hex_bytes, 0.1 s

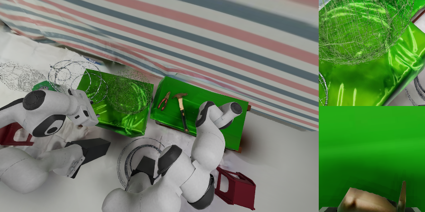R 412 872 115, 0 100 -2, 89 0 -46, 48. L -369 629 122, 12 99 9, 50 1 -87, 77. Camera 900, 0 98 22, 100 0 0

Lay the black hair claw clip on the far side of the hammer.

80080080080080080023B80080080080080080000D
